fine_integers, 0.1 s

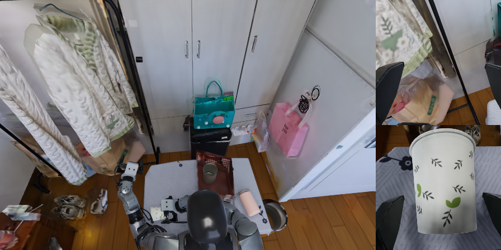R 183 185 32, -6 77 -63, 100 5 -3, 81. L 394 316 208, 99 -7 -11, -11 -91 -39, 81. Camera -104 70 1063, 63 -3 -77, -6 -100 -1
18323,18480,3153,-16427,-17119,-7525,8093,39421,31565,20789,-21243,5194,-19368,8129

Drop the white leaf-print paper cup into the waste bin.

18324,19152,2761,-16371,-17210,-7591,8107,39432,31574,20799,-21247,5191,-19371,8180
